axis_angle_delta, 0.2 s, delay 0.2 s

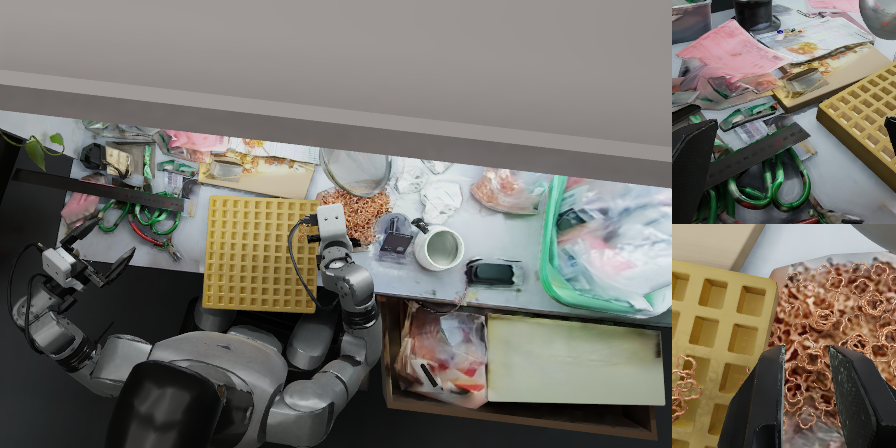R 311 -92 59, 55 27 -79, 43 -90 -1, 21. L 163 275 174, 88 -38 -27, -39 -92 4, 82. Camera 248 -124 1011, 6 2 -100, 29 -96 0

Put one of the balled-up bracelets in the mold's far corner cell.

right position: 0.1 -0.4 -1.6; rotation: -0.82 -0.05 -0.57 1.3; gripper: 1.9
left position: 0.0 0.0 0.0
